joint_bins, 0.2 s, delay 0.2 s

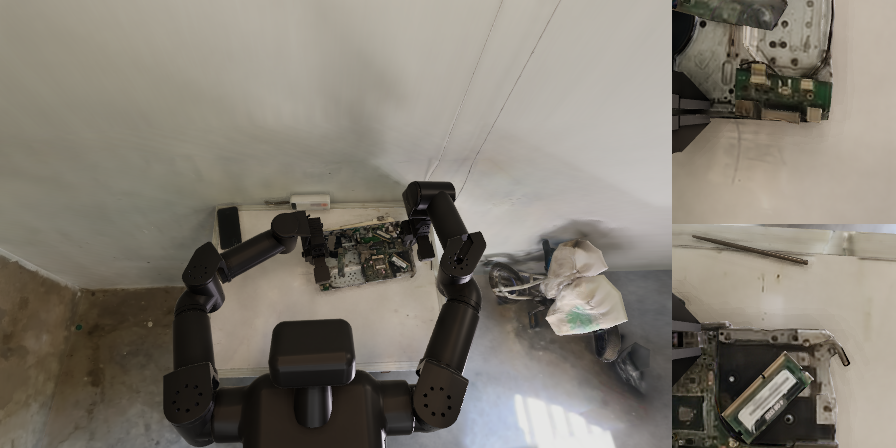R joints -86 -29 98 -38 71 -79 13, 520 -318 53, -1 1 -100, -12 99 1, 12. L joints -72 16 -87 -72 -21 -23 -80, 459 3 47, 0 0 -100, -18 98 0, 5. Camera -3 -30 1266, 44 -3 -90, -3 -100 2

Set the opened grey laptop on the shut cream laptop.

125 128 127 129 127 124 129 90 126 130 131 122 131 131 123 91
